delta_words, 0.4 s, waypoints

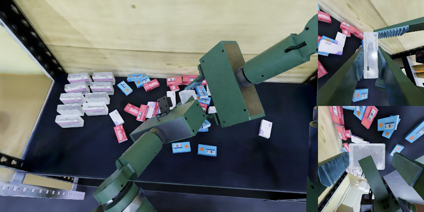R 82 416 229, -43 89 15, 25 28 -93, 80. L 61 425 232, 49 47 73, 71 -70 -3, 20. Camera 547, -3 88 47, 100 3 0

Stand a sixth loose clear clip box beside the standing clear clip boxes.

R right 84 down 11 near 45 tipaway 14 ccw 14 tipright 13 close 1 L left 88 up 2 near 10 tipnear 21 ccw 17 close 20
